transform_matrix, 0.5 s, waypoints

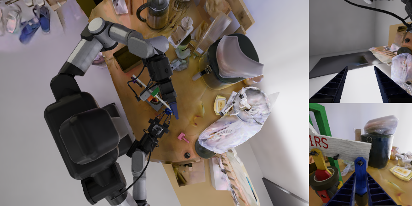R 365 -75 224, 85 52 -2, 52 -85 -1, 24. L 360 -94 519, -16 -95 -27, 5 27 -96, 64. Camera 281 -58 1347, 3 5 -100, 90 -44 1
right matrix: 0.025 0.523 0.852 0.365 0.006 -0.852 0.523 -0.075 1.000 -0.008 -0.025 0.224; gripper: 0.024
left matrix: -0.986 0.049 -0.157 0.360 0.165 0.270 -0.949 -0.094 -0.004 -0.962 -0.274 0.519; gripper: 0.064

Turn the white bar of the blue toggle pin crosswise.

right matrix: 0.027 0.524 0.851 0.362 0.005 -0.851 0.525 -0.066 1.000 -0.009 -0.025 0.213; gripper: 0.000
left matrix: -0.986 0.049 -0.158 0.360 0.166 0.270 -0.948 -0.094 -0.004 -0.962 -0.275 0.519
